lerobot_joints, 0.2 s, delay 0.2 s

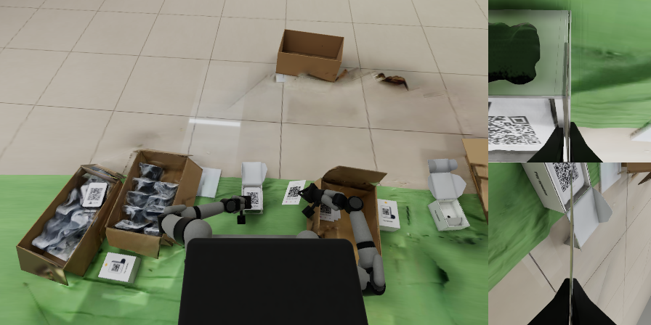R joints 31 65 34 -127 -30 -56 -38, 367 -220 278, 38 64 -66, 28 60 75, 1. L joints -33 35 -76 -95 -91 -9 -52, 397 59 82, 43 0 -90, -1 100 -1, 4. Camera -112 16 1408, 49 2 -87, 2 -100 -1
{"right_j1.pos": 30.9, "right_j2.pos": 65.2, "right_j3.pos": 34.3, "right_j4.pos": -126.6, "right_j5.pos": -29.8, "right_j6.pos": -56.0, "right_j7.pos": -38.0, "right_grip.pos": 2, "left_j1.pos": -32.8, "left_j2.pos": 35.0, "left_j3.pos": -76.4, "left_j4.pos": -94.9, "left_j5.pos": -90.7, "left_j6.pos": -8.6, "left_j7.pos": -52.1, "left_grip.pos": 5}

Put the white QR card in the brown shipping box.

{"right_j1.pos": 47.3, "right_j2.pos": 63.5, "right_j3.pos": 59.8, "right_j4.pos": -122.2, "right_j5.pos": -12.1, "right_j6.pos": -59.9, "right_j7.pos": -51.4, "right_grip.pos": 0, "left_j1.pos": -32.8, "left_j2.pos": 35.0, "left_j3.pos": -76.4, "left_j4.pos": -94.9, "left_j5.pos": -90.7, "left_j6.pos": -8.6, "left_j7.pos": -52.1, "left_grip.pos": 0}
